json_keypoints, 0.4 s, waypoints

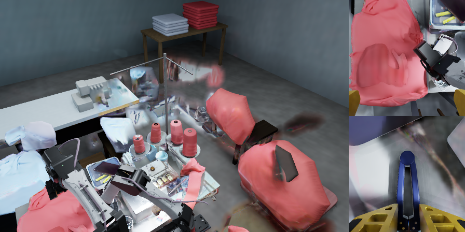R 392 61 19, 49 -28 -83, -49 -87 0, 18. L 273 213 442, 49 0 -87, 0 -100 0, 94. Camera -460 208 1226, 67 -44 -59, -55 -83 0
{"right": {"points": [333.1, 94.0, 118.0, 400.9, 77.6, 18.5, 382.3, 44.3, 18.6]}, "left": {"points": [213.3, 213.0, 546.1, 272.4, 155.6, 441.8, 272.8, 269.6, 441.6]}}

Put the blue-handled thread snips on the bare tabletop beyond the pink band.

{"right": {"points": [333.6, 89.6, 125.2, 396.9, 69.0, 24.4, 383.4, 44.6, 24.8]}, "left": {"points": [213.3, 213.0, 546.1, 272.4, 155.6, 441.9, 272.8, 269.6, 441.6]}}
